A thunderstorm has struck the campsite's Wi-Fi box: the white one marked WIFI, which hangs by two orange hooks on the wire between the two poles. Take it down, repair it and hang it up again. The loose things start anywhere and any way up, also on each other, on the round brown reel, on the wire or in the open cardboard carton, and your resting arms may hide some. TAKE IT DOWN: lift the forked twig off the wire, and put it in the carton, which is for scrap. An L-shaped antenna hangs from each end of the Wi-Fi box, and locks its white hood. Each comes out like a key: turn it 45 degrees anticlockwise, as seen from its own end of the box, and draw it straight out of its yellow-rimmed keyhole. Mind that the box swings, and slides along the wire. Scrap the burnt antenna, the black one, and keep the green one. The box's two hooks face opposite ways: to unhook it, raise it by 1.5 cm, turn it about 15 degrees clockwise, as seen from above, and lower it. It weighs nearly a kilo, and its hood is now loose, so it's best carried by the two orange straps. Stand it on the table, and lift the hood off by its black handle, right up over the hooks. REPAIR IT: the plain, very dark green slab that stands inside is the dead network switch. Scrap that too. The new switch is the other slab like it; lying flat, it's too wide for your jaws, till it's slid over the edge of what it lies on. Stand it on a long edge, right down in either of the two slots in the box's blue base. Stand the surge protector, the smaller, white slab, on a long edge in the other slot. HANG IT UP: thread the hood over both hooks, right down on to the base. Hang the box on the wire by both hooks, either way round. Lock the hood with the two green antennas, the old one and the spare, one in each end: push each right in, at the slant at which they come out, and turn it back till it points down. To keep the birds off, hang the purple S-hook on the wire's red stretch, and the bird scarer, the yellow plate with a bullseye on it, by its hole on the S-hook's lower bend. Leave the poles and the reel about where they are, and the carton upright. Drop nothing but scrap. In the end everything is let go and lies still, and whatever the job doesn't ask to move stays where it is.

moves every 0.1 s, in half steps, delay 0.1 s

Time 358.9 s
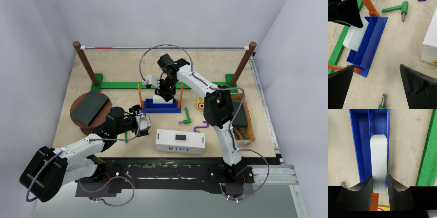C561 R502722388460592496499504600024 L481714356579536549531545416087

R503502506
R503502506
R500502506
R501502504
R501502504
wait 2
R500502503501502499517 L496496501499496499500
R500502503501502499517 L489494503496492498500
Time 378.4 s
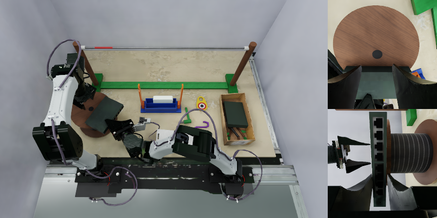C561 R437702347447501585501600500025 L412692364471594517547498588058

R519422491 L483462505
R520420489 L487478501
R523412489503500511490 L489488503
R524406491502500517490 L490490507
R524402491502500520490 L490490510
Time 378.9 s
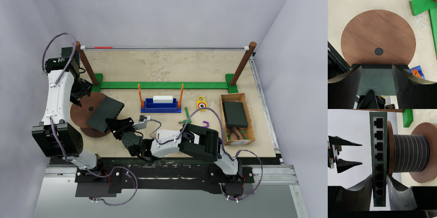C561 R439700346447507584510599498025 L411688363471595515548501588058

R523398489502500523490 L490490512
R520394489504502527490 L488490514
R517394489505502528490 L488490514
R517392489505502531490 L490492512
R517392489505502531490 L491494508
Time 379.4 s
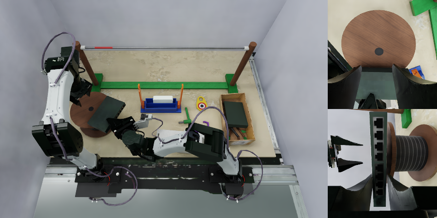C561 R441698346447510584514599497025 L411688364471595515548501588058

R519390488505502531490 L491494508
R519390488505502531490 L491494508
R517396489505502531490 L491494508
R514402489505502531490 L491494508
R513406488505502531490 L491494508
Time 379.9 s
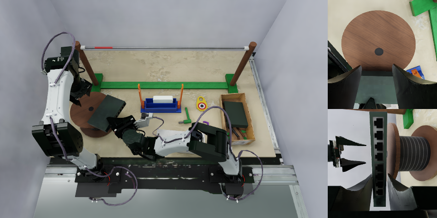C561 R442695346447509584514599498025 L411687364471595515547500588058

R512410489505502531490 L493496507
R513408490505502531490 L496498504
R513408490505502531490
R513408490505502531490
R513408490505502531490
R513408490505502531490
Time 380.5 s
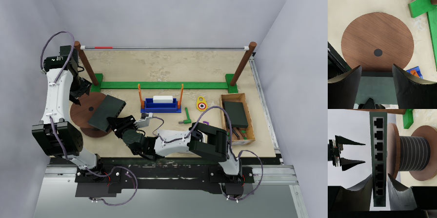C561 R442695346447510584514599498025 L410687364471595515547500588058

R510410490505502531490
R509418495504502530490
R506440500504502527490
R504464504502504520490
R503476506501504516490
